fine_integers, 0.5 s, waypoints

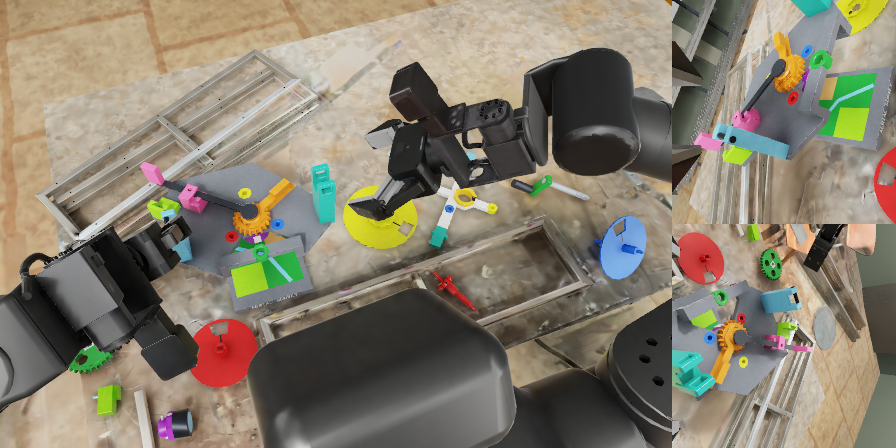R 387 -123 327, 45 69 -57, 84 -55 0, 106. L 401 145 304, 69 -24 -68, 0 94 -33, 46. Camera 12 44 877, 48 -18 -86, -35 -94 0
38712,-12313,32654,-21560,-11712,-11263,10643,40122,14459,30372,-1577,23541,-3973,4559

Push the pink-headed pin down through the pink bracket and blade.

38701,-12287,32649,-21563,-11701,-11254,10657,33305,7528,18455,-8403,26077,-2303,4672
